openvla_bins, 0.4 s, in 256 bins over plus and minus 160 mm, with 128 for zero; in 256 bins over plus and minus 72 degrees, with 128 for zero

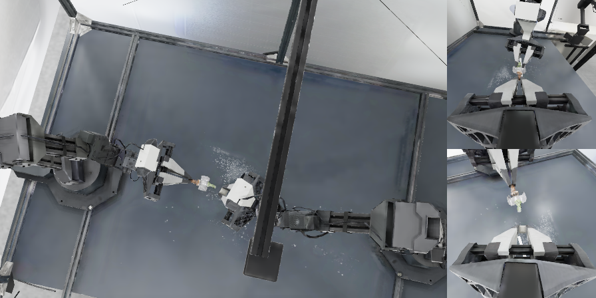R 4 116 1385, -69 -27 67, 50 -85 17, 16. L -96 78 1346, 91 32 27, -24 93 -28, 5. Camera 1444, 0 -20 -98

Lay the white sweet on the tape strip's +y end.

130 137 139 127 129 128 43 139 140 117 127 131 122 0
